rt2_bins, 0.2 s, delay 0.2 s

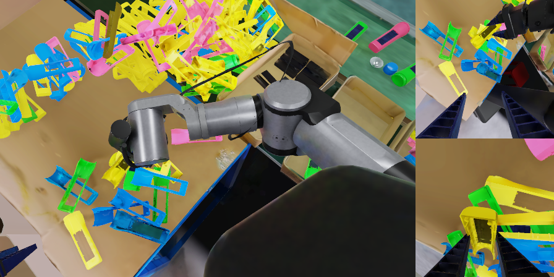R 462 95 126, 33 20 -92, -84 -38 -38, 42. L 326 334 319, 22 -60 -77, -40 -78 49, 58. Camera 153 28 878, 29 -18 -94, -53 -85 0

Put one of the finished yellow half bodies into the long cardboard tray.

0 115 107 150 130 135 122 255 128 128 128 128 128 128 109
